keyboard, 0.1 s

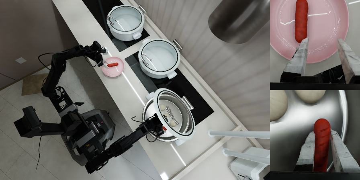R 205 944 16, 68 73 -11, 24 -36 -90, 27. L -227 925 510, 56 83 -7, 27 -26 -93, 47. Camera 1009, 0 95 31, 100 0 0

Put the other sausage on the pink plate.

R> a2 r10 w3 i4 l1 x12 L> d1 r5 s6 k2 l1 z7
